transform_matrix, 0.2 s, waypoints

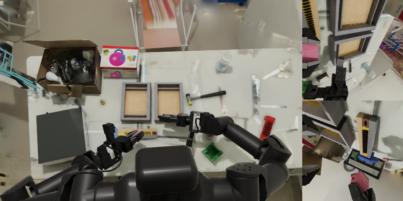R 353 -29 136, 22 95 -22, -39 29 87, 57. L 269 94 164, 55 -67 -49, -30 -71 63, 30. Camera 36 23 1308, 33 0 -94, -3 -100 -1
right matrix: -0.896 -0.387 0.220 0.353 0.106 0.294 0.950 -0.029 -0.432 0.874 -0.223 0.136; gripper: 0.057
left matrix: 0.778 -0.297 0.554 0.269 0.205 -0.714 -0.670 0.094 0.594 0.634 -0.494 0.164; gripper: 0.030

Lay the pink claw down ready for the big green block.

right matrix: -0.895 -0.387 0.221 0.353 0.107 0.294 0.950 -0.029 -0.433 0.874 -0.222 0.136; gripper: 0.058
left matrix: 0.714 -0.432 0.551 0.248 0.118 -0.702 -0.703 0.083 0.690 0.567 -0.450 0.159; gripper: 0.000
